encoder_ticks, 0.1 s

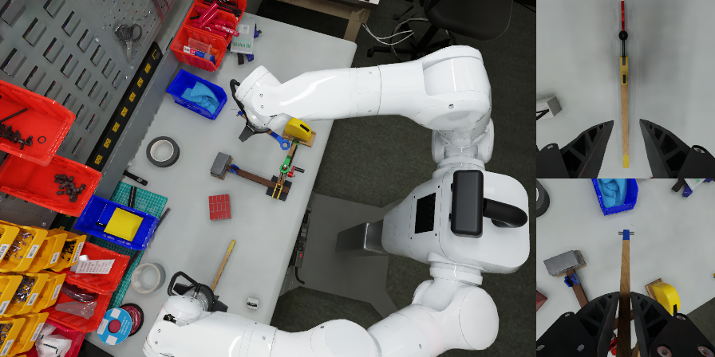R joints 58 -98 -82 -68 -120 42 -69, 516 -175 220, 14 -27 -95, -54 -83 15, 11. L joints -24 -63 57 -41 126 16 80, 556 307 79, -1 -12 -99, 98 -20 2, 28. Camera 406 179 966, 6 -26 -96, -98 -22 0
2707,930,1118,1271,678,2528,1269,11,1773,1335,2700,1583,3486,2231,2953,28

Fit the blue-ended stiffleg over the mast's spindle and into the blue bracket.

2698,952,1160,1288,663,2562,1261,0,1773,1335,2700,1583,3486,2231,2953,28
